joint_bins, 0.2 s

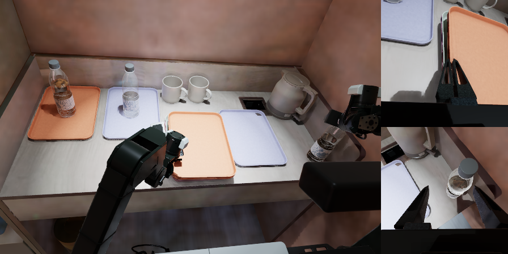R joints -9 99 -64 11 -19 15, 381 -433 230, 65 -40 -64, -52 -85 0, 69. L joints -37 127 -42 -52 20 -35, 434 105 63, 87 -14 -48, 1 -96 29, 2. Camera -123 189 719, 68 -18 -71, -11 -98 14

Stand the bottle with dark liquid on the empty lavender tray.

124 121 128 127 120 128 179 128 128 128 128 128 128 0
